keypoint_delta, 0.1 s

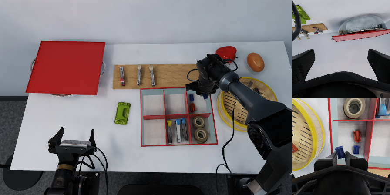R 189 770 337, 13 99 4, -99 13 -1, 19. L -282 709 168, -1 37 93, -99 -12 4, 100. Camera 854, -5 92 38, 100 5 0

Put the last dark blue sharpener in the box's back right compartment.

R492497503483503506520498507 L500500500
